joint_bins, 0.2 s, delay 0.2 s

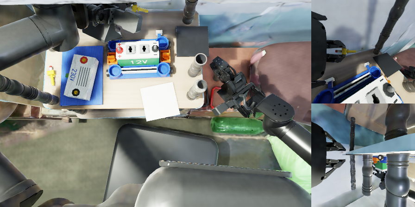R joints -6 -53 50 -95 48 -4 -29, 450 -160 6, 76 65 0, 0 0 100, 28. L joints -92 50 -115 -96 17 13 -21, 600 161 101, 56 -43 -71, -70 21 -68, 25. Camera 168 55 730, 16 1 -99, 5 -100 0

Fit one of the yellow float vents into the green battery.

128 128 128 128 128 128 128 68 122 132 122 119 102 124 137 35
